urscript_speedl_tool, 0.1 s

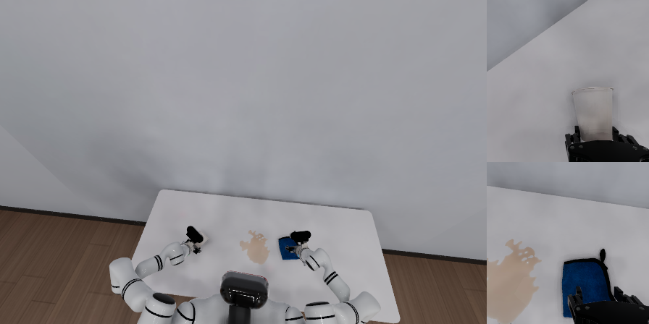R 295 1245 429, -4 88 47, 100 0 9, 59. L -250 1277 447, 5 90 44, 75 26 -61, 55. Camera 1322, 1 77 64, 100 -2 0

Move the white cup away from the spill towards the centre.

speedl(in_tool([0.000, 0.000, 0.000, 0.00, 0.00, 0.00]), a=5) # right
rq_move(0) # right
speedl(in_tool([-0.012, 0.007, 0.039, 0.01, -0.01, -0.03]), a=5) # left
rq_move(30) # left
